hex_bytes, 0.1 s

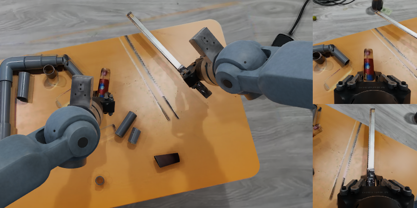R 71 1034 388, -28 91 31, 73 -1 69, 20. L -130 1028 330, 6 85 52, 99 0 -12, 24. Camera 1084, 0 96 28, 100 0 0

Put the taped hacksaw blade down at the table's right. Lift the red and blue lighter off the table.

74182D7B07D67F5854FFF81081E7DB7AB7FF87BFFF
